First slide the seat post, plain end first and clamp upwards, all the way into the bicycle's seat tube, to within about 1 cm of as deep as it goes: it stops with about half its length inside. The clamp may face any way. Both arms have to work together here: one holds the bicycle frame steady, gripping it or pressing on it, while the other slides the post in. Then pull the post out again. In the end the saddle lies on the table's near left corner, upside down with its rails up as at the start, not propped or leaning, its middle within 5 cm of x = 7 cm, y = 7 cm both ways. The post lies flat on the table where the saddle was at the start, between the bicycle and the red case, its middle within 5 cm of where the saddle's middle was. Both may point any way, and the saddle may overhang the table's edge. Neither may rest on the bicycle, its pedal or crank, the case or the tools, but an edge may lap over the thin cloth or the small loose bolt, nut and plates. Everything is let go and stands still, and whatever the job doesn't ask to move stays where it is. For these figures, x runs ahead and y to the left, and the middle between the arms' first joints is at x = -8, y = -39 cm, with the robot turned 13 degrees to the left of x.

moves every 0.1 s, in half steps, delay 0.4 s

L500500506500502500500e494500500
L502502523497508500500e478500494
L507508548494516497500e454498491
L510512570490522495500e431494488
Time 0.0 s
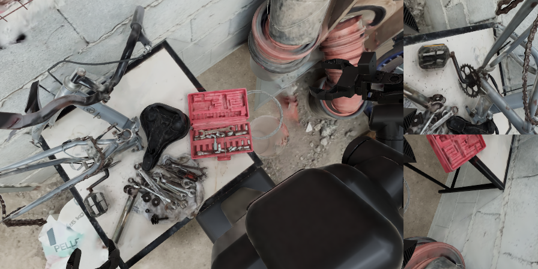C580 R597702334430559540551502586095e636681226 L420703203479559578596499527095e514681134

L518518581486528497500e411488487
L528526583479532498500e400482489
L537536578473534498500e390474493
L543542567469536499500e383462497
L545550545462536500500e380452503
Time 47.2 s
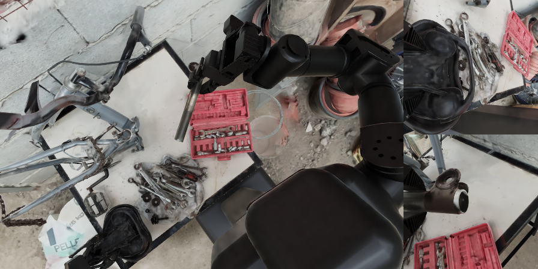C580 R499679315448585490584549475027e610656316 L430719198558563552555517418054e458653129

L501514501
L501512501
L501510501
L503510500
L503510500
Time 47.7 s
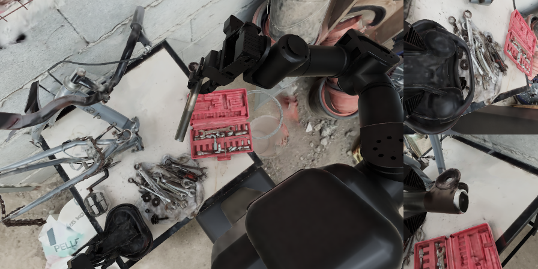C580 R499679315448585490584549475027e610656316 L430723198558563551555516418054e457654131

L501510501
L501510501e493498507
L501510501e491498505
L501506499
L501506501
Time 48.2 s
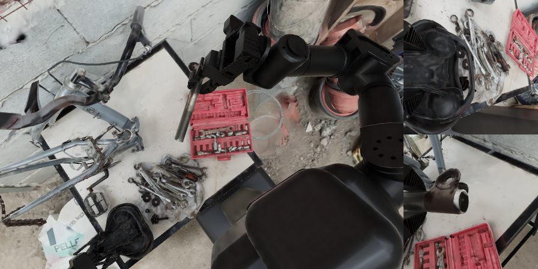C580 R499679315448585490584549475027e610656316 L430725198558563552555517418054e457655132

L501508501
L501510501
L503510500
L501508501
L503506500
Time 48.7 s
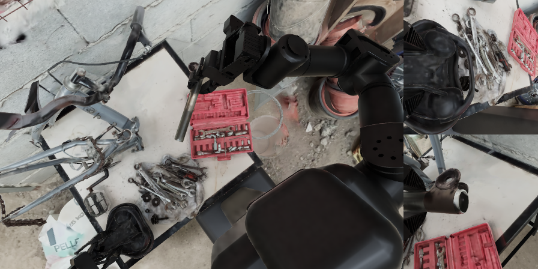C580 R499679315448585490584549475027e610656316 L430727198558563552555517418054e456655133

hold
hold
hold
L501502501501500499519
L500500500501500499519
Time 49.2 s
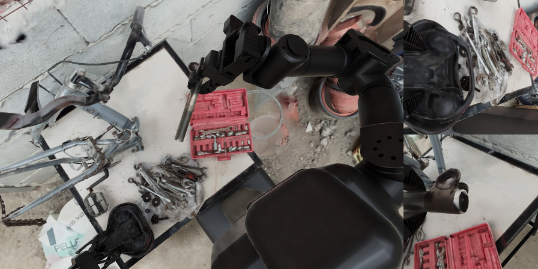C580 R499679315448585490584549475027e610656316 L430729198558563552555517418054e456657134

L500500500500500500517
L502504496499500501508
L502504496
hold
hold
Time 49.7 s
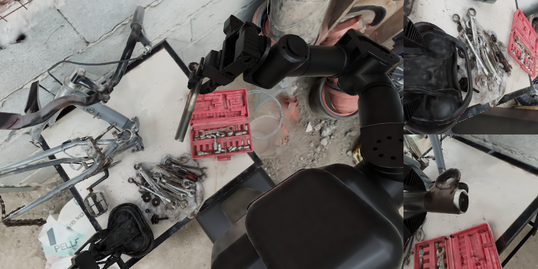C580 R499679315448585490584549475027e610656316 L430729198558562552555518418067e456657134

hold
L495482494
L489464488
L485446484
L488440481
L494428479
L497418476
